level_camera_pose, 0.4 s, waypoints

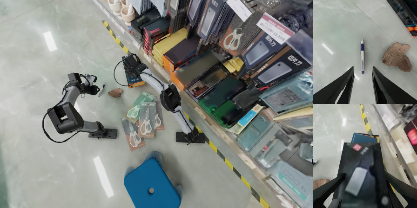R -191 818 594, -30 71 64, 90 -1 43, 75. L -477 876 452, 13 87 47, 96 0 -28, 41. Camera 964, -2 94 35, 100 3 0
R452704399470571564590499543075 L381719363513587547596500472041

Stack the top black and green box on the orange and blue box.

R449708399467569564589499546062 L381719363514587547596500472041
